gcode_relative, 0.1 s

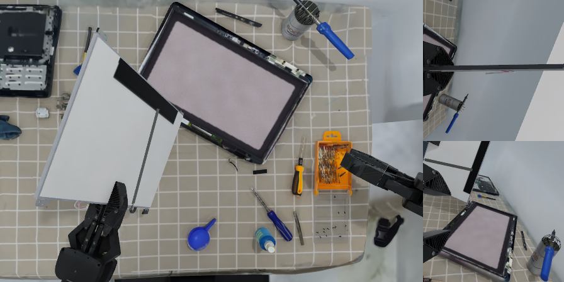R 271 -293 215, 45 77 -46, 10 -55 -83, 51. L 223 129 259, 94 -32 -13, -27 -91 33, 7. Camera 296 4 870, 1 -6 -100, 0 -100 6

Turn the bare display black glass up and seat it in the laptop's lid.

T1 G91 G1 X1.5 Y-5.5 Z1.2 A-0.7 B-0.3 C-0.5 S50.1
T2 G91 G1 X0.6 Y0.4 Z0.7 A4.9 B-1.7 C-0.4 S0.0
